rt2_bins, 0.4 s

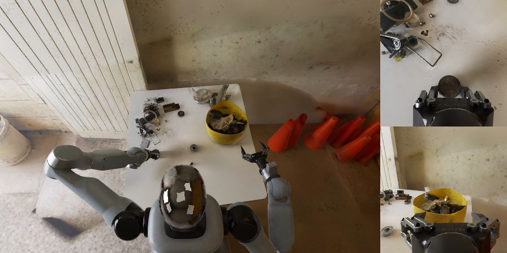R 425 -335 221, 93 24 -27, 26 -97 2, 101. L 469 204 22, 46 -20 -87, -39 -92 0, 48. Camera -161 -33 1328, 53 1 -84, -1 -100 -2

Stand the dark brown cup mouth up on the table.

0 128 128 128 128 128 128 0 127 128 135 128 128 128 152
